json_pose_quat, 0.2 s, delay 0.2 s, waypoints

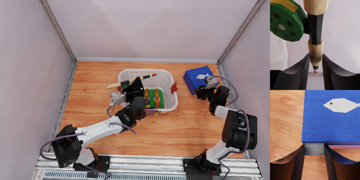R 446 -348 79, 89 26 -39, 28 -96 1, 36. L 354 59 312, 97 26 -3, 2 2 100, 23. Camera -89 48 970, 51 3 -86, 3 -100 -1
{"right": {"position": [0.446, -0.348, 0.079], "rotation": [0.076, -0.824, -0.119, -0.549], "gripper": 0.036}, "left": {"position": [0.354, 0.059, 0.312], "rotation": [0.428, 0.433, 0.571, 0.552], "gripper": 0.023}}

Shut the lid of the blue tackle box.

{"right": {"position": [0.432, -0.348, 0.052], "rotation": [0.075, -0.837, -0.117, -0.529], "gripper": 0.031}, "left": {"position": [0.353, 0.058, 0.312], "rotation": [0.429, 0.435, 0.571, 0.549], "gripper": 0.000}}
